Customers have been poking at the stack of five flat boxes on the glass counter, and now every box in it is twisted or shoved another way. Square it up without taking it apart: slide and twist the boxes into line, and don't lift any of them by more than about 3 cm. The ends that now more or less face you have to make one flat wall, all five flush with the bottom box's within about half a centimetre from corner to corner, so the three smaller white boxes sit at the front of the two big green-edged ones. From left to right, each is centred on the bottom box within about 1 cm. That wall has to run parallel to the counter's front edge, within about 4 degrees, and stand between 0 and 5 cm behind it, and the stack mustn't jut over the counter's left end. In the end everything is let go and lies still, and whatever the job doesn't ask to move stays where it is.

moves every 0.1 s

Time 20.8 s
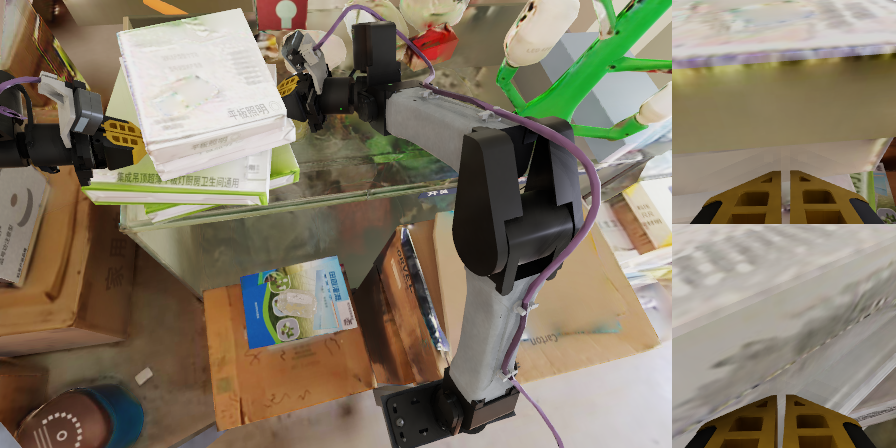C565 R489622358407532520522505597000 L445623332590528533533503406000

R498500503503502499500 L507497492497502495500
R498500503502502499500 L507497493497502495500
R498500503503502500500 L507497493497502495500
R498500503503502500500 L507497493497502495500
R498500503503502500500 L507497494497501495500
R498500502 L506497495498501495500
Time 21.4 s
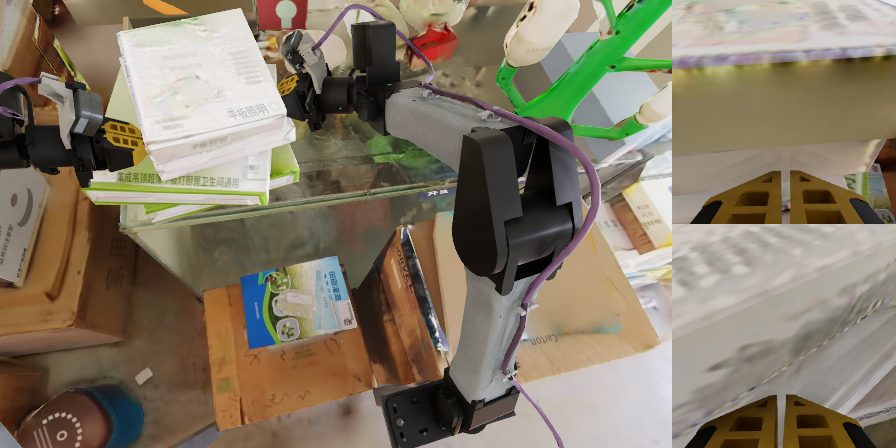C565 R488622359408533521523503597000 L445623331591527532533502406000

R498500501 L506498495498501496500
L505497496498501497500
L504498497499501497500
L504498497
L503498499
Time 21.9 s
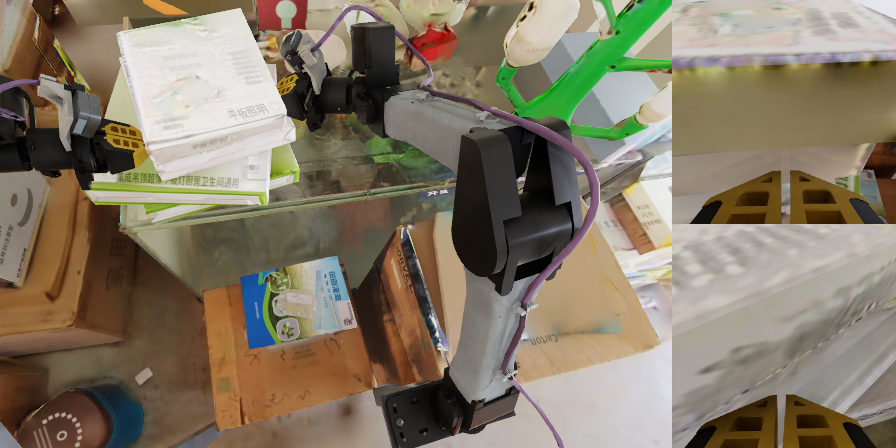C565 R488622360408532523525501597000 L446623330592524531533499405000

L503499499
L502499500
L502499500
R499499498
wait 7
R511498503 L492497494500499499500
R522497507499500502500 L483496488500498498500
R530496512500502502500 L474495490501495498500
